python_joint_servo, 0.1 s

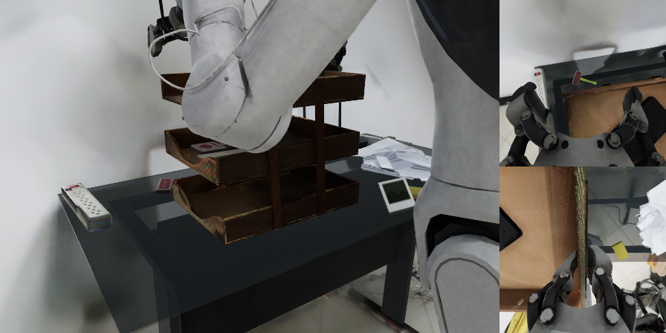R joints 59 -90 -57 -100 97 35 25, 429 -66 298, 24 0 -97, -1 -100 0, 15. L joints 54 -68 -82 -112 64 10 -80, 558 244 368, 81 -12 -58, -14 -99 1, 120. Camera -272 606 389, 79 -52 -32, -55 -84 -1
right.servo_j([1.031, -1.569, -0.997, -1.742, 1.689, 0.604, 0.430])
right.gripper.move(0.015)
left.servo_j([0.940, -1.193, -1.436, -1.962, 1.120, 0.172, -1.393])
left.gripper.move(0.120)

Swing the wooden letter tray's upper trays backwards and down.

right.servo_j([1.031, -1.569, -0.997, -1.742, 1.688, 0.602, 0.430])
right.gripper.move(0.000)
